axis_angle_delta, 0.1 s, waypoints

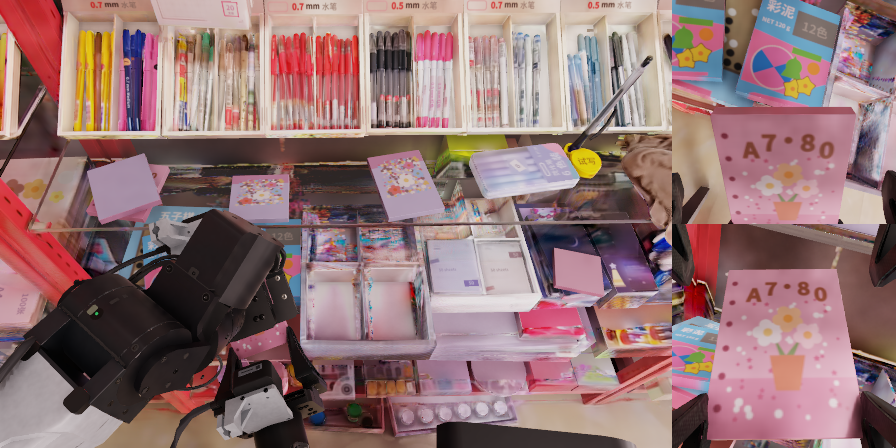R 203 91 163, 96 27 0, 26 -94 23, 74. L 241 117 225, 57 -1 -82, 27 -94 21, 97. Camera 5 8 712, 57 -2 -82, -2 -100 1

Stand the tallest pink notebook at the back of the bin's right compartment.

right position: -0.1 -0.1 0.0; rotation: -0.72 0.58 0.38 0.5; gripper: 6.7
left position: 1.0 -0.2 -0.6; rotation: -0.45 -0.72 -0.53 1.8; gripper: 9.8
